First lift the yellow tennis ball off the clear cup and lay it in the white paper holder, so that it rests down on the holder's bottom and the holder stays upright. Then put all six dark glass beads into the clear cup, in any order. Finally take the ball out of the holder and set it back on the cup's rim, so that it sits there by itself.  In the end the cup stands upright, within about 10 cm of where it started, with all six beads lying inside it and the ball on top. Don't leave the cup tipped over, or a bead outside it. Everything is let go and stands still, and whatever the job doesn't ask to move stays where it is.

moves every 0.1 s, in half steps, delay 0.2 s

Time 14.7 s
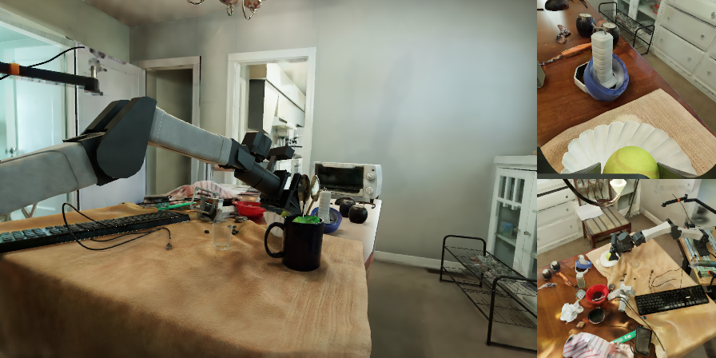C505 R516547429574549546559488420059

R499494502
R499494502
R499494502
R499494502
R499494502
R499494502
R499494502
R499496502
R499494502
R499496502
R499496502
R499496502
R499496502
R499496502
R500496500
R500496500500500500514
R499496502500500500514
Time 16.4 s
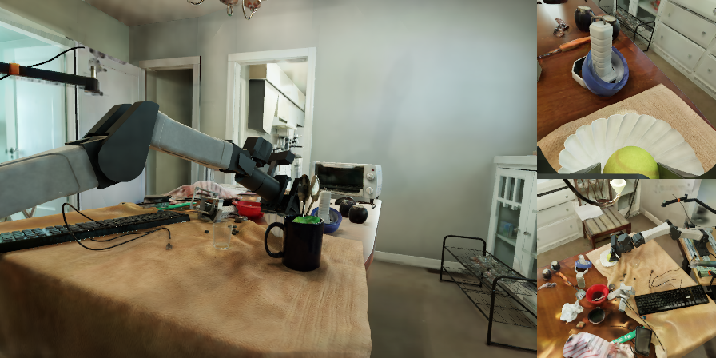C505 R516547429574549547559487420059

R500496500500500500512
hold
hold
hold
hold
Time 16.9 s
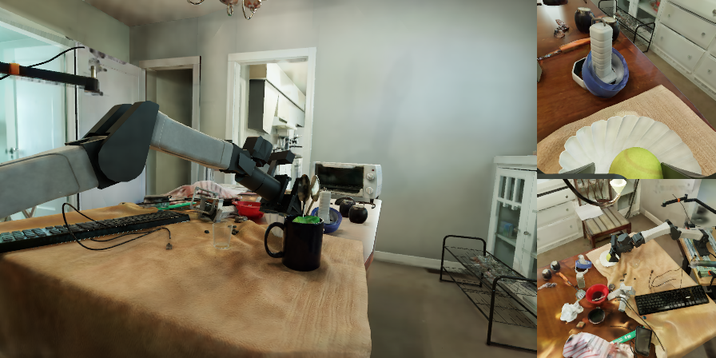C505 R516547429574549547559487420072

R492478504501500498500
R487458508504498498500
R480426510506496495500
R475394514510496493500
R457370518513492492500
R439360522513488492500
R418400517509484502460
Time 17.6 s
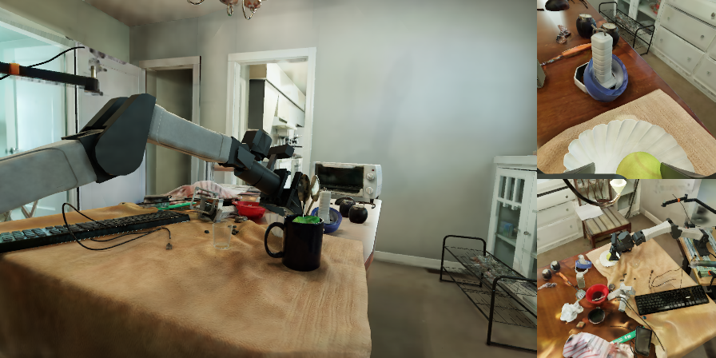C505 R515540429574547548559488420072

R406442510503478510460
R405484504498476516463
R404508502497476520484
R403516500499474522505
R406512500501476523500
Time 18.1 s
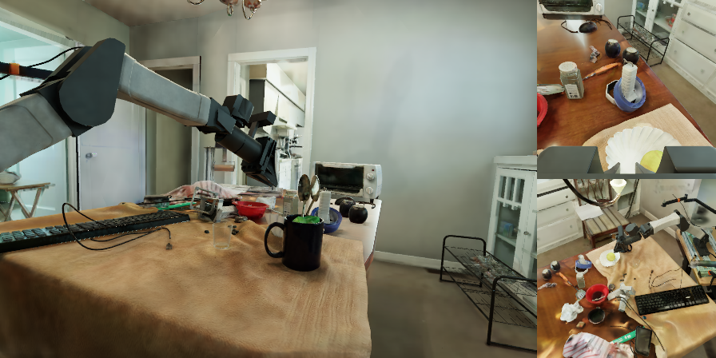C505 R499523431566547558569492428023

R403506500503476522500
R400502504503474522500
R401506499503476522500
R403514500502478521500
R401526499497480520500
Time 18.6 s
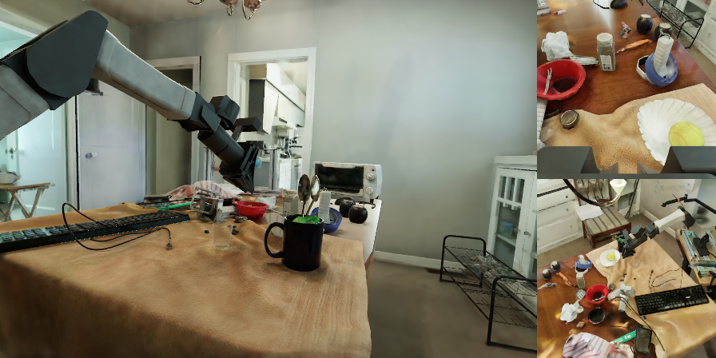C505 R482528430549557566580500440020

R407530498497482518500
R410542501494484515500
R417550501492486514500
R428550504492490511500
R443552503493492510500
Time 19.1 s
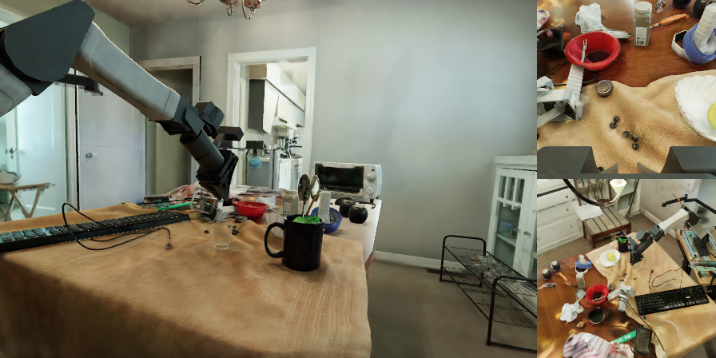C505 R465536429535565567587505450020

R458556504491496508500
R470560503491498508500
R478564503491500508500
R482568501490500507500
R483566503490500507500
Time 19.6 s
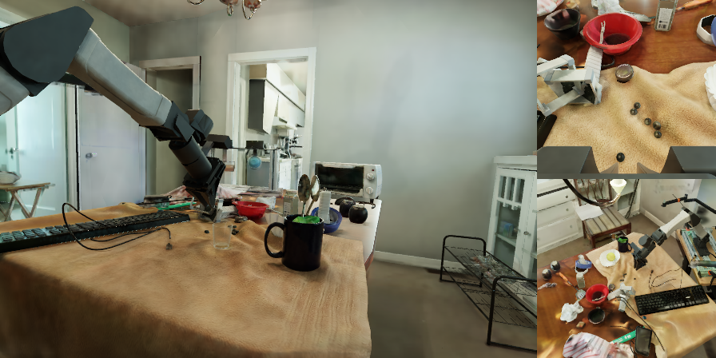C505 R458541430530568567589506454020

R485556504492500507500
R486548505494500505500
R488544506496500505500
R487544508496500505500
R488544509496500505500
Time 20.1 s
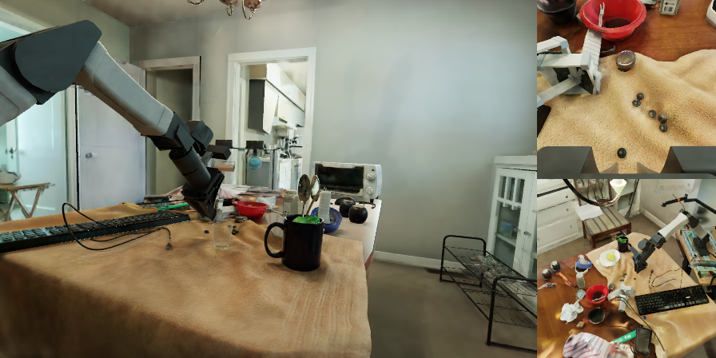C505 R457547430528571564589506455020

R488540509
R490534510
R492524511
R492520511
R492520511
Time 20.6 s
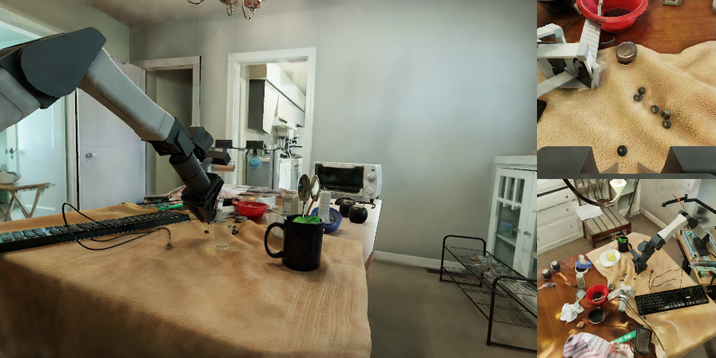C505 R456550430528573563589505455020

R491522508
R491520508
R495512506
R499504504
R503498502
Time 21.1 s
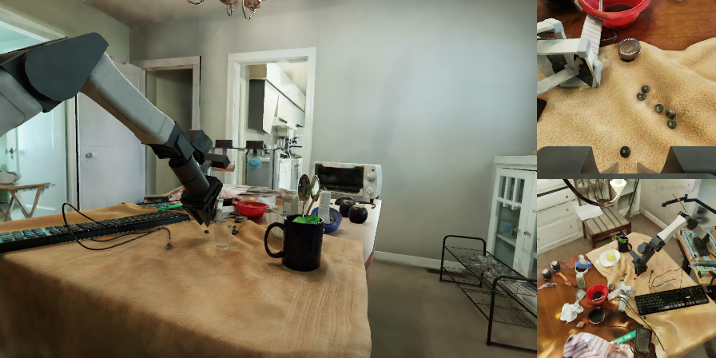C505 R455553431526574562589506455020

R503494502
R503496500
hold
hold
hold
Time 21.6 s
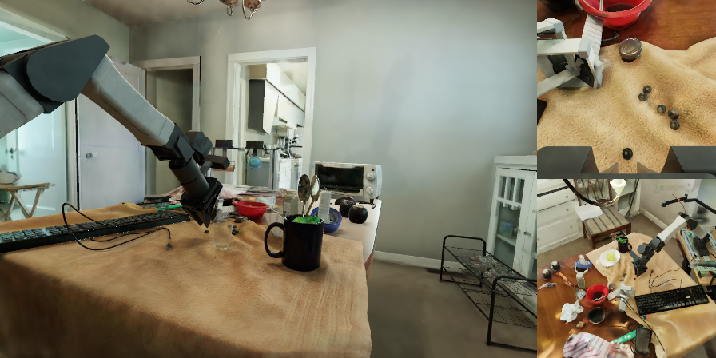C505 R455553432527573563589507455020

hold
R504506508
R505512514
R506518519
R504526515
R501528508
R499528502
R496526499
R497526500496500502500
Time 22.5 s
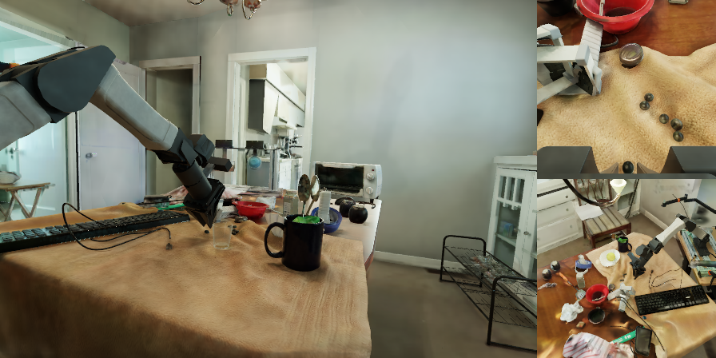C505 R456555435527572564589507455020

R497528500
R497526498
R497518498
R497510500
R497510500
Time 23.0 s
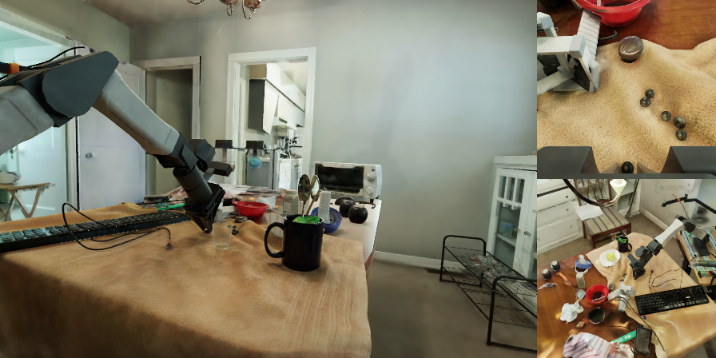C505 R456558435527573563589507454020

R497510500
R497510500
R497510500
R497508500
R497504500
R497504500
R497504500
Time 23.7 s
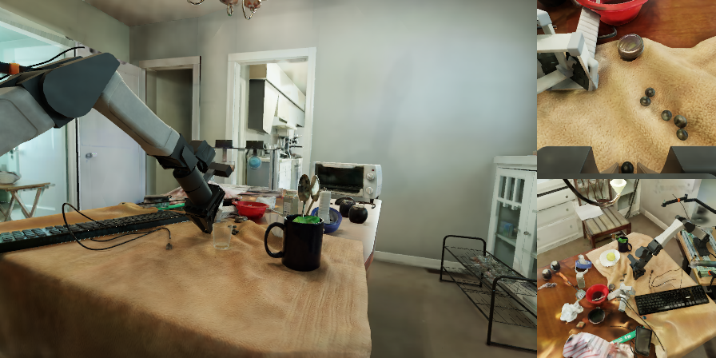C505 R456558435526573563589507454020

R498504499
R498504499
R498504499
R498504499
R498504499
R498504499
R498504499
R498504499
R498504499
R498504499
R498504499
R498504499
R498504499
R498504499
R498504499497500500486
R498504499497500500486
R504504495497500500495
R507504490
R507504490
R507504490
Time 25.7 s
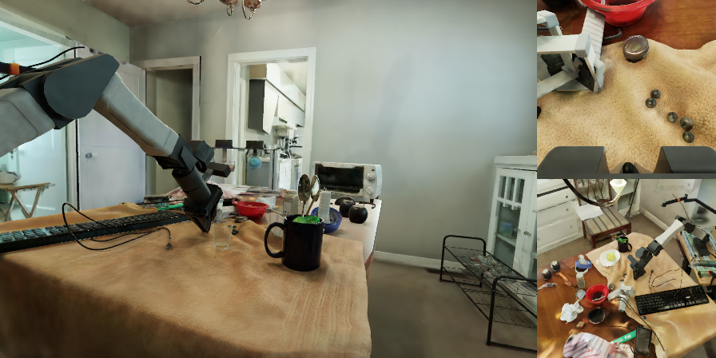C505 R455558436526573563589508455011

R508460499505502496490
R508414506513502492490
R511374496517500487490
R517334483522498484490
R516340485522498484490
R529334467521500481490
R546348442517502477490
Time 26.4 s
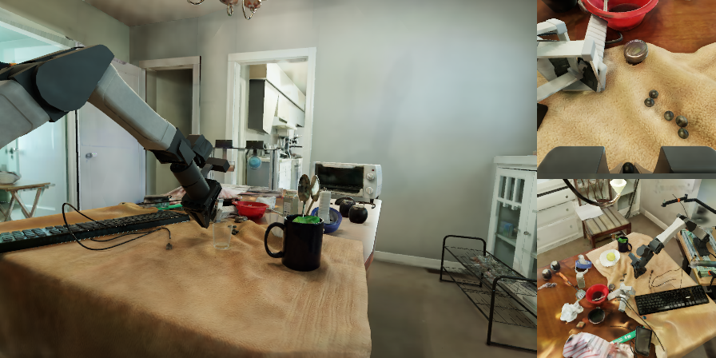C505 R455549434527570566590507456011

R556390417507506483490
R561414411503510485490
R557432416504510488490
R535446439503506490490
R526456452503506492490
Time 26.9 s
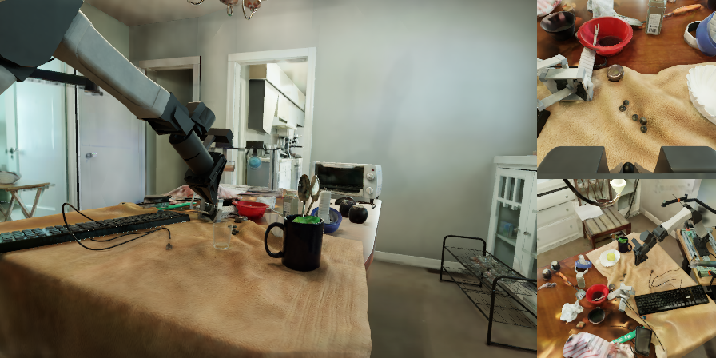C505 R464536422534567566588502453011

R522458459503506492490
R522460457504506495490
R522456459505506494490
R525450466506506492490
R520452473506504492490
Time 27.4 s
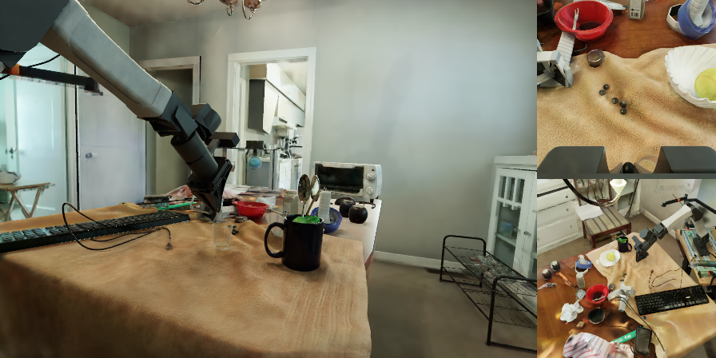C505 R467539414535571561586501449011

R514452481506504492490
R510456483506502492490
R511458481505504494490
R514460481505504494490
R516460482505504494490
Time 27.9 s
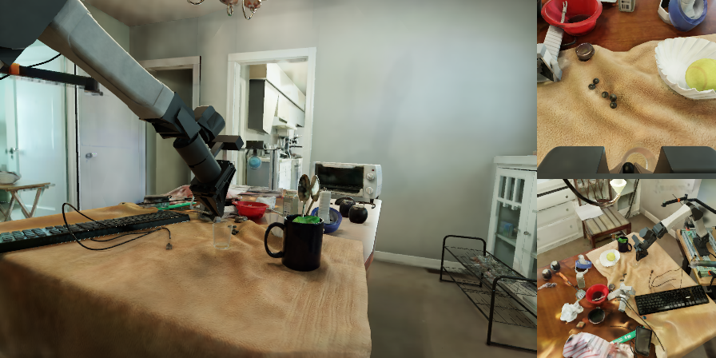C505 R468541411536572559585501448011

R515460483505504494490
R511460486505502494490
R507460488505502494490
R507460488505502494490
R507460488505502494490
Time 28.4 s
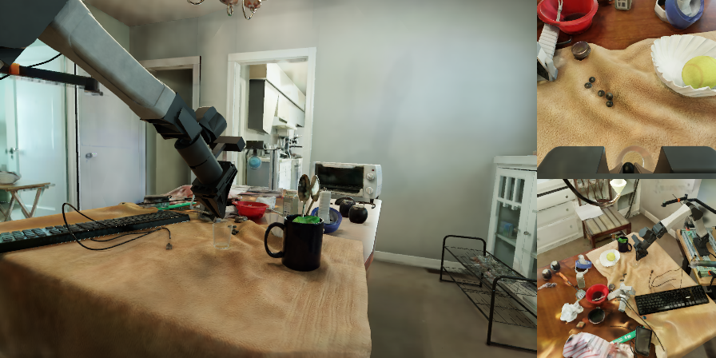C505 R469541410536572559585501447011

R507458488505502494490
R507458490508502493490
R508462496508500493490
R506474499505500496490
R505492504
R502504504
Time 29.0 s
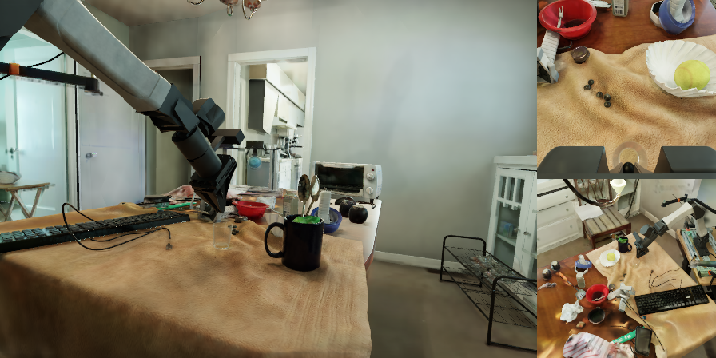C505 R470536408538570560584500446011

R501504506
R501504506
R501504506
R501504506
R501504506
R501504506
R502504504
R502504504
R502504504
R502504504
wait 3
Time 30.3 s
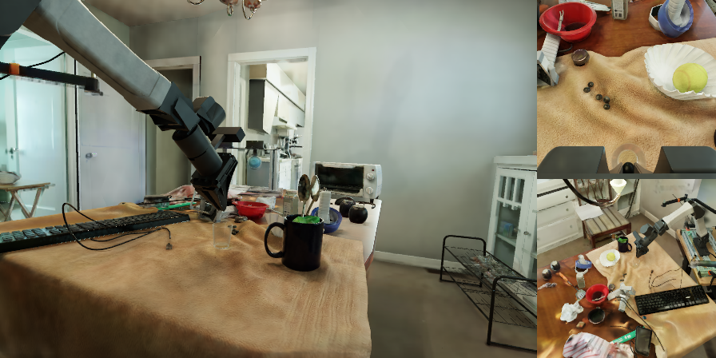C505 R470536408538570560584500446011

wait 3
R500516500497500500490
R502528501496500502490
R502538501493500502490
R500538500492500504490
R500530500495500504490
R500520500496498502490
R500516500
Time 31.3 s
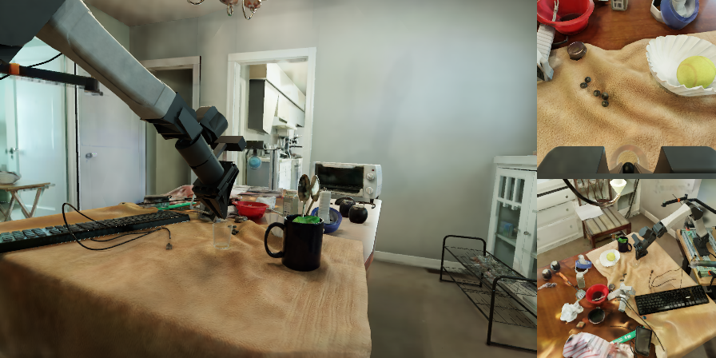C505 R471542409537572558584500446011

R502516501496500502490
R503520500
R501518498
R499514494
R498508496
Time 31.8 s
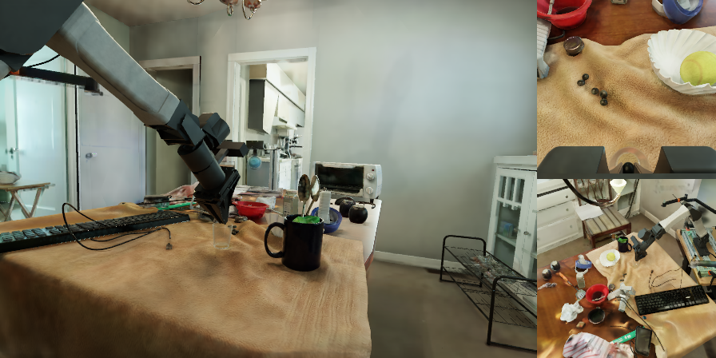C505 R471545409536573557584500446011

R498508496
R498508496
R498508496
R498508496
R498508496
R498508496
R498506496
R498506496
R498504496
R498504496
R498504496
R498504496
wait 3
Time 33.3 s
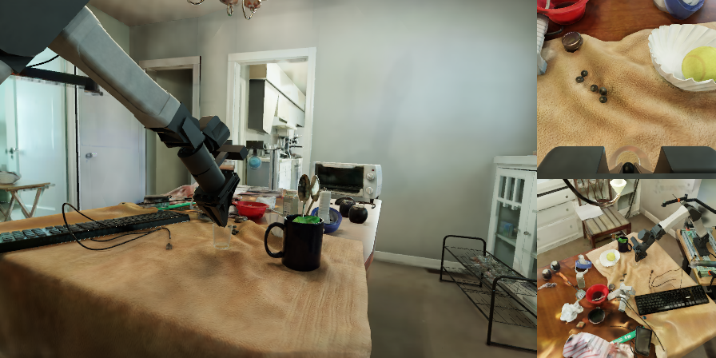C505 R471546409536574557584500446011

hold
R502494501500500500514
R502492501500500500511
R502460501505500496511
R502426501512500491500
R497404535519504491500
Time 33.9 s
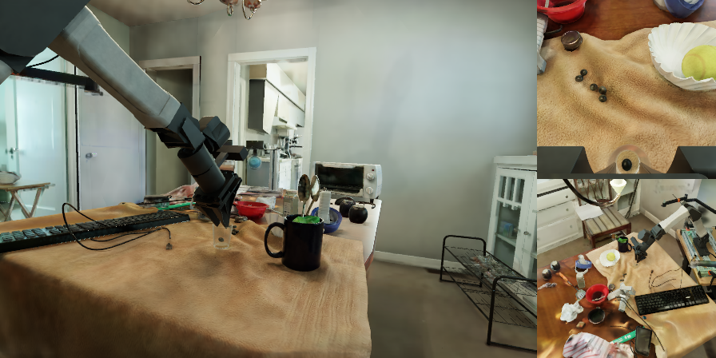C505 R471547409536574556584500446019

R493382567526510489500
R494402592526518492500
R487434605522522497500
R480486602514524505500
R480526560503520510500
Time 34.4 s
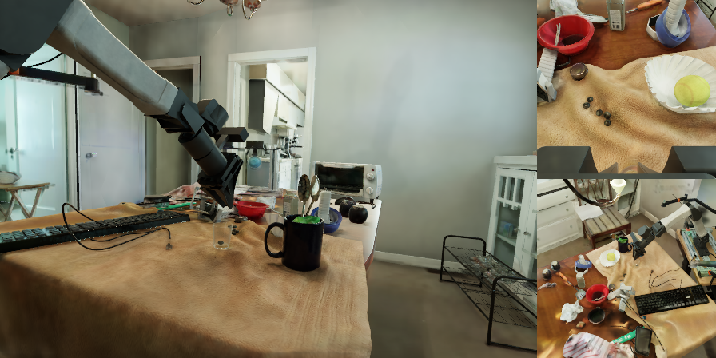C505 R473531420544563564581502442021

R484548545497518510500
R486544547498516509500
R489530572505514506500
R486514559506510505500
R479518549505504504500
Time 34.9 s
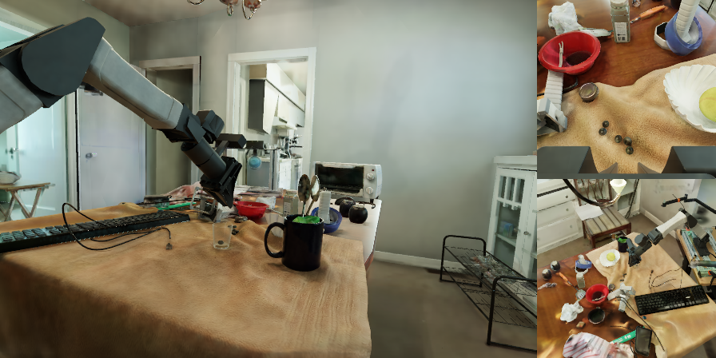C505 R472540433547564560576505435021

R480524537
R486524539
R488526536502502501500
R486518529
R484510525502500501500
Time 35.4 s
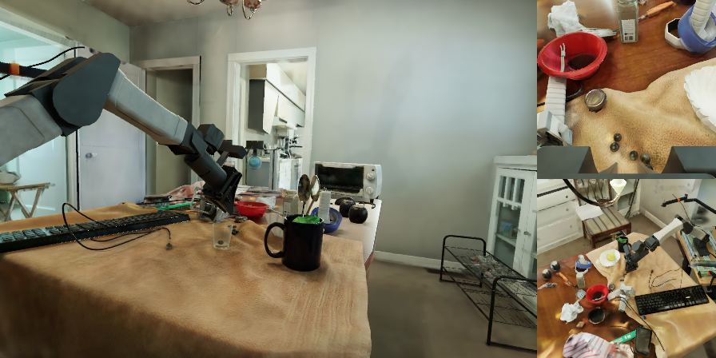C505 R471547441547564561575507434021

R488504523
R489502522
R487504520502500501500
R486506519
R485506521
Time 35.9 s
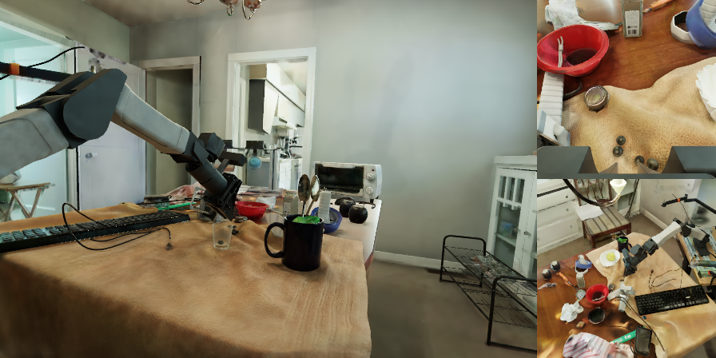C505 R471551443547564561575507435021

R484504518
R485498517
R485494514
R486490512
R486490512
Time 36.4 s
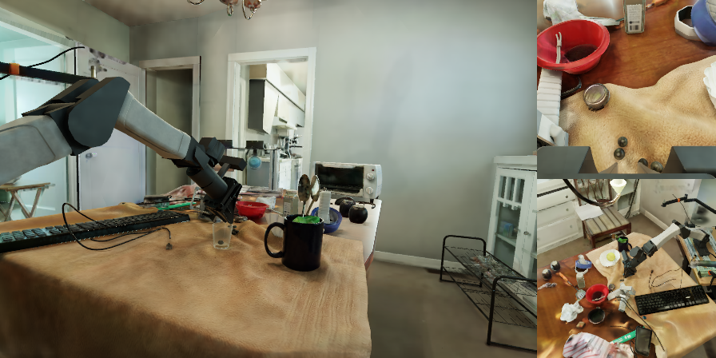C505 R470554444547565560576506435021

R487492510
R491498506
R496504499
R500508493
R503508492
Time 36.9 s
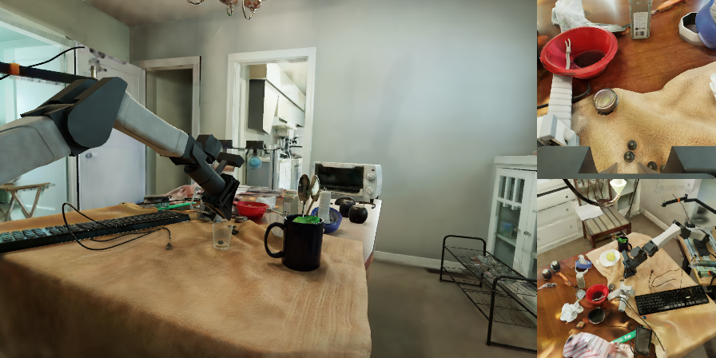C505 R468551447547563562576508435021

R504506495
R502504497
R502504497
R502502497
hold
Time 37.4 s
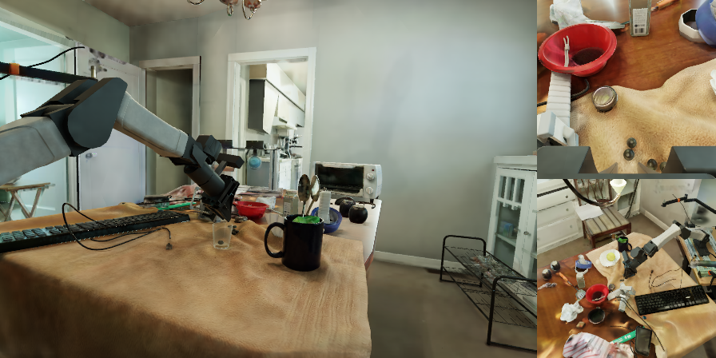C505 R468552446546564561576507435021

hold
R507508508
R511516516503500500500
R515518521
R511516518504500498500
R511504516
R510496513
R509500512
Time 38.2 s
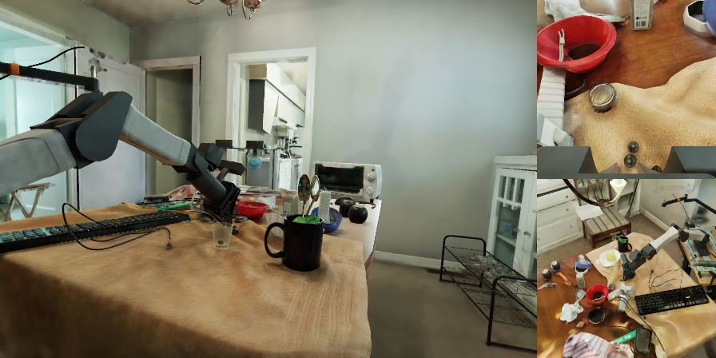C505 R469557448546564561576507435021

R507504510503500500500
R506508509
R507508508
R505508504
R503506502
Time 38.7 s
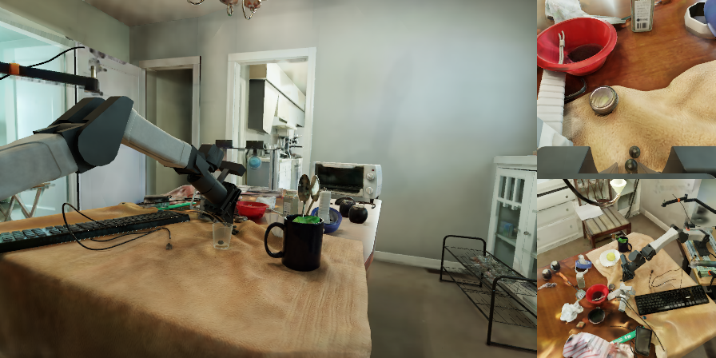C505 R470557449547563562576508435021

R503508502
R504506501
R503506502
R503506502
R504506501
R503506500
R503506500
R503506500
R501506498500500500485
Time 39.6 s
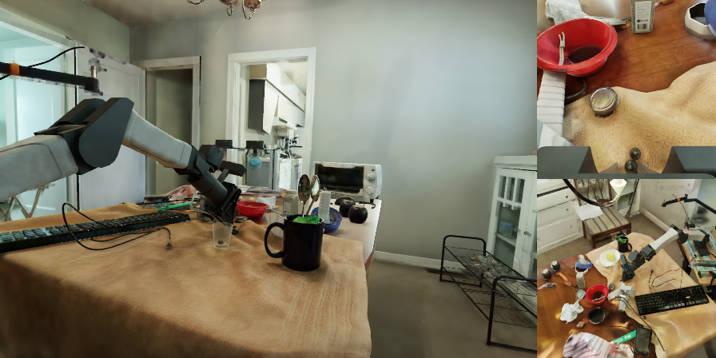C505 R470558450547563562576508435021

R501506498499500502485
R500504497497500500495
R500504497
R498504496
R498504496
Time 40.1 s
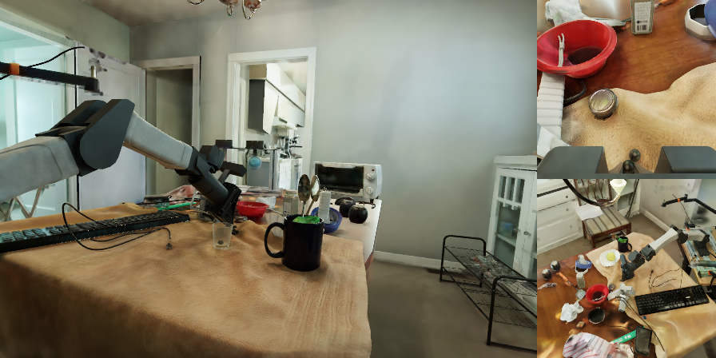C505 R470558450547562562575508435011

R498462499504500498490
R500422503511500496490
R501386488510494493490
R500350473510490490490
R501354478510490490490
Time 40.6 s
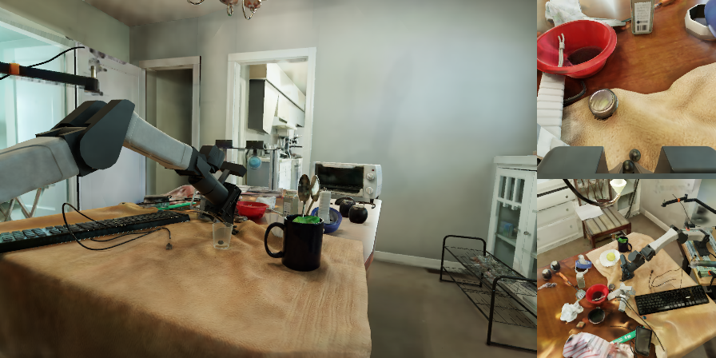C505 R470558450547563562576508435011

R506338465511486486490
R504340448508480486490
R499366424501480488490
R501380421501482488490
R501400428501484488490
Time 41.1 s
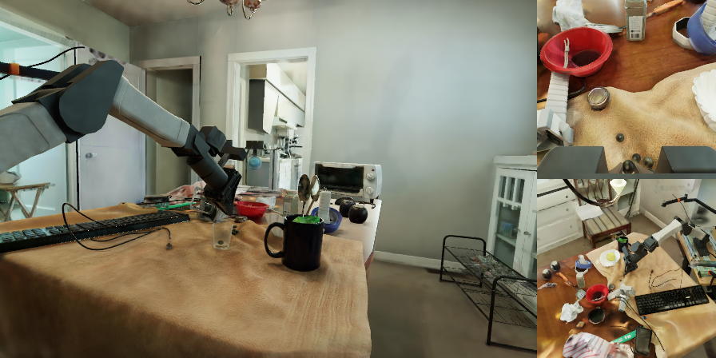C505 R471545440544565562579505439011

R495422429500488493490
R493434428499492494490
R492440430501496496490
R495444439504500495490
R497444453505500494490
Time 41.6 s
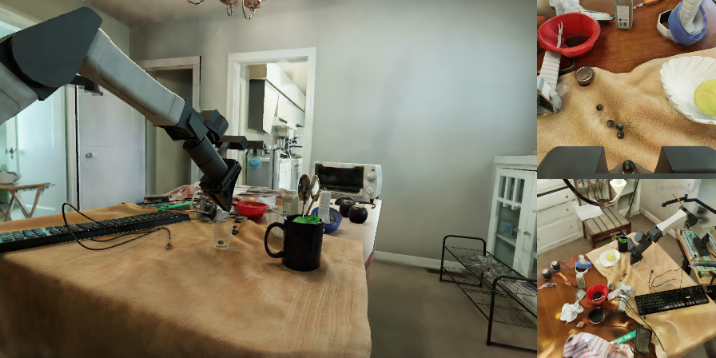C505 R471541421540571558581501442011

R498446466506500495490
R498446476508498493490
R499444482508498493490
R500444487509498492490
R499444492509498492490
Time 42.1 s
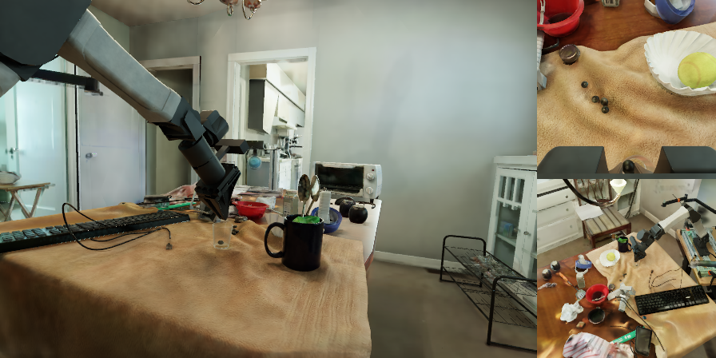C505 R471543412540575553580501439011

R499448492509496492490
R500448493509496492490
R502448494509498492490
R501444498512498491490
R500440503512496491490
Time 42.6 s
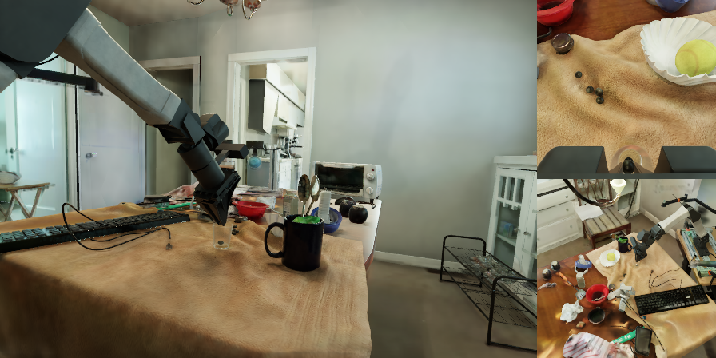C505 R471546409539577551579500439011

R499438504512496491490
R502434507513496490490
R502434507513496490490
R502434507513496490490
R502438507513498490490
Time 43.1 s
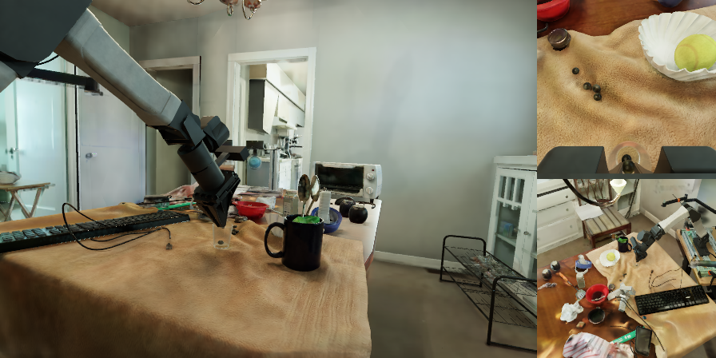C505 R471546408539577550579500439011

R503452510510498493490
R501474508506498495490
R501496506
R499506502
R499508502
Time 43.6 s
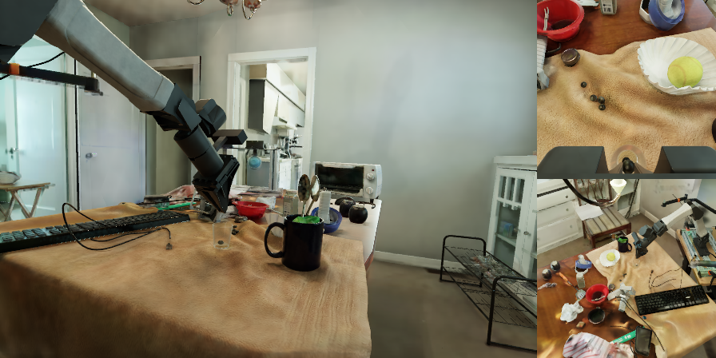C505 R471537409542572555580500440011

R498508503
R499508502
R499508502
R500508500
R500508500
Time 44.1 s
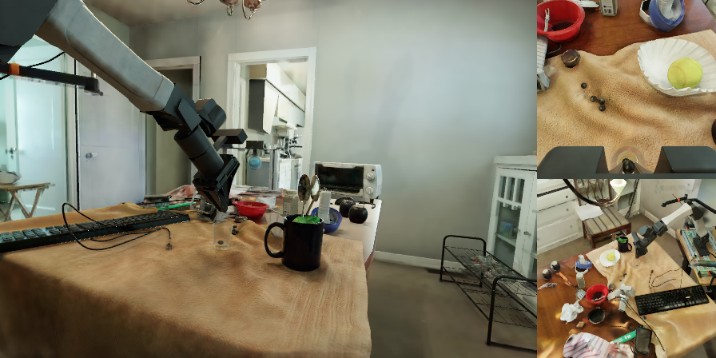C505 R471537409542572555580500440011

R500508500
R498508499
R500508500
R500508500
R500508500
R500508500
R500506500
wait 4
R500512500499500502490
R498522499498500503490
R498530499495500504490
R498530499495500504490
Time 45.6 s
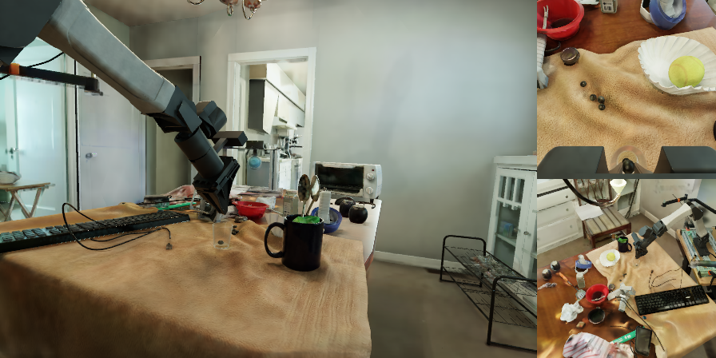C505 R471539409541573555580500440011

R498526499
R498520499496500502490
R500516500
R500518500496500502490
R501516498
